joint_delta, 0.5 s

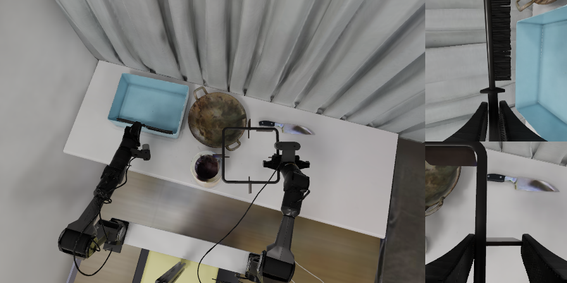R joints -3 92 -83 12 56 -20, 408 -277 267, 53 14 -84, 23 -97 -2, 46. L joints -2 75 -39 4 -13 84, 397 278 262, 95 -4 -29, -29 1 -96, 11. Camera 77 -96 1484, 26 7 -96, 24 -97 0

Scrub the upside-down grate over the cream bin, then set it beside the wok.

R406527519506482450454 L491579389452745511489
